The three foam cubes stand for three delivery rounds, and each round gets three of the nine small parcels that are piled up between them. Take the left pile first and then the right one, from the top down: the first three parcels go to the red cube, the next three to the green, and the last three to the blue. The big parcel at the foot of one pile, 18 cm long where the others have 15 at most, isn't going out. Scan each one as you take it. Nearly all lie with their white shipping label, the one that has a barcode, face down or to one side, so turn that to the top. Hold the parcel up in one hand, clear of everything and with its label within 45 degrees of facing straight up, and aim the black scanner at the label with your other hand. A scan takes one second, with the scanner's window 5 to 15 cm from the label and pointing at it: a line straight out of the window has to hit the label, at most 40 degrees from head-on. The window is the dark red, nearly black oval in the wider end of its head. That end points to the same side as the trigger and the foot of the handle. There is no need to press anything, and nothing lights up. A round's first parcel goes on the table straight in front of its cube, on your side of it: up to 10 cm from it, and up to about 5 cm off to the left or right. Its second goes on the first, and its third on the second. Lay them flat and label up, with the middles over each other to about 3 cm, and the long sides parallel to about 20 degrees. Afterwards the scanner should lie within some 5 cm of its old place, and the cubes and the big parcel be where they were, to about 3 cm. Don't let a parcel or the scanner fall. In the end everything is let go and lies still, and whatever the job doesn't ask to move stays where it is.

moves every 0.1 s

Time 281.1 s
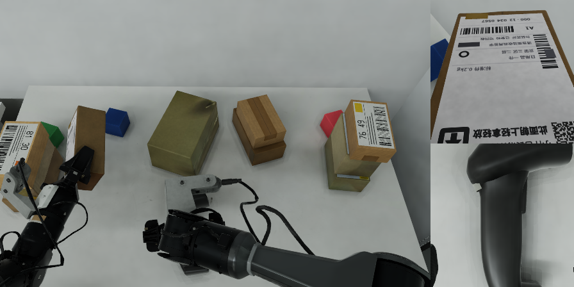C556 R489669314495594534599500513093 L438651344521513597550414501084

R499522513500501501500
R498533517
R497537519
R497532517
R496526515500501503500
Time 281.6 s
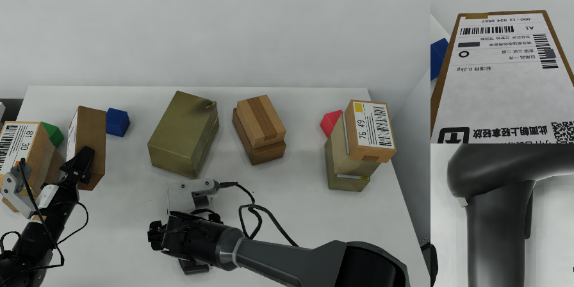C556 R489683318497594534599498514093 L439651344521513597550414501084

R497519513500502503500
R497516511501502503500
R498509507501502503500
R498503505501502503500
R498499504500502503460
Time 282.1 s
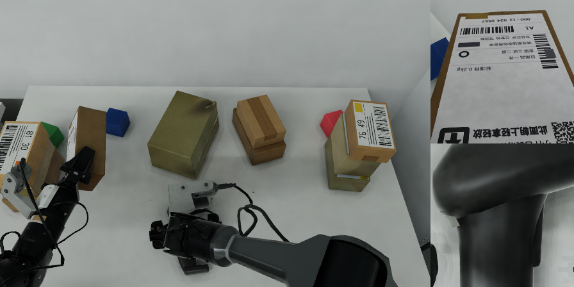C556 R489689321496594534599499514093 L439651344521513597550414501084

R499498503500502503460
R499497503500502503460
R499497503500502503460
R500498502500502502460
R499498502500501502460
